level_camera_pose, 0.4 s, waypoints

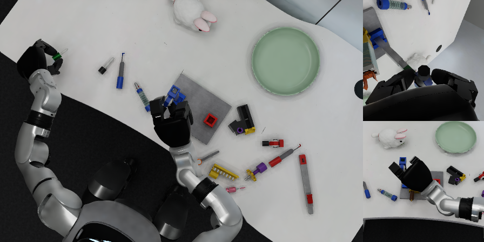R -38 1217 141, -10 53 84, -60 -71 38, 25, tips -10 58 134, -11 92 132, -47 33 64. L -351 1321 275, 42 87 26, -53 0 85, 13, tips 3 71 122, 6 92 129, 44 39 55. Camera 1392, 0 100 7, 100 0 0
R491804285490553584440429538025t500500500i500500500m500500500 L412830319542587526447500585013t500500500i500500500m500500500

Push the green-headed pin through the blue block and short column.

R491805286492553585439430538000 L412830319542587526447500585000
